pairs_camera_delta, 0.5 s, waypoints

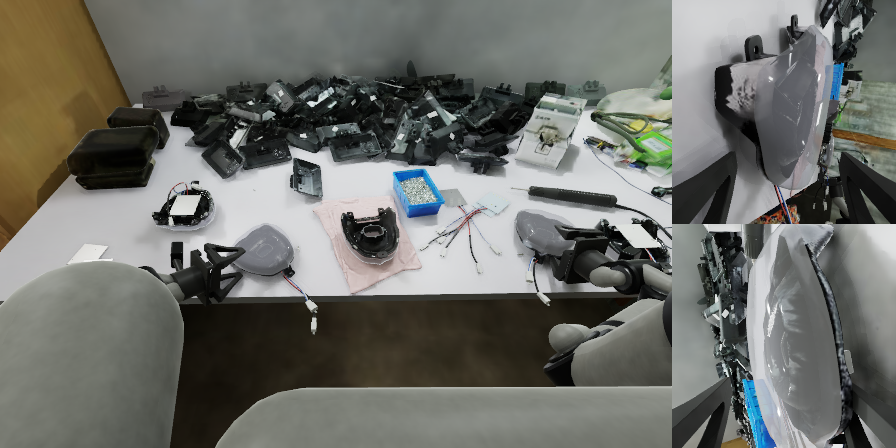R 498 40 749, -8 -41 91, 3 91 41, 66. L -211 86 716, 67 -25 70, 23 -83 -51, 66. Base. Camera 612, 0 -70 -71

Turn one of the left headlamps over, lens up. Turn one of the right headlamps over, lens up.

R: position x=+1 y=+10 z=-12 grip=+1 | L: position x=-11 y=+1 z=-11 rotation rx=+0.8 ry=+0.3 rz=+0.5 grip=+1 | base forward=+0 left=+0 turn_left=+0.0
